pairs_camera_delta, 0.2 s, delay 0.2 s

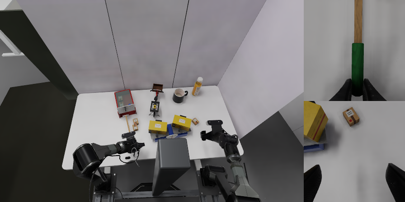R 343 195 942, -5 4 100, 100 -5 5, 82. L -120 304 1009, -8 34 94, 96 -23 17, 13. Camera 1072, 0 -55 -84

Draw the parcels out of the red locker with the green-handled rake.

R: position x=+0 y=+0 z=+0 rotation rx=+0.0 ry=+0.0 rz=+0.0 | L: position x=-2 y=-7 z=+5 rotation rx=+0.1 ry=+0.1 rz=+0.0 grip=-13
